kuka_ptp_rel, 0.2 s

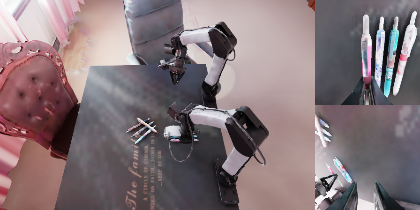R joints -41 88 56 -75 -33 -14, 200 -283 113, 17 57 -80, -47 -66 -58, 25. L joints -47 93 53 -51 0 -47, 175 40 43, -1 1 -100, 0 -100 -1, 8. Camera 316 455 948, -1 -57 -82, -100 2 0

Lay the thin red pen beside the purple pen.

R: PTP_REL {A1 2.53, A2 -1.31, A3 -0.71, A4 2.05, A5 0.32, A6 3.54}
R: GRIP(38.3)
L: PTP_REL {A1 0.06, A2 1.00, A3 -0.76, A4 1.79, A5 0.29, A6 0.17}
L: GRIP(2.5)
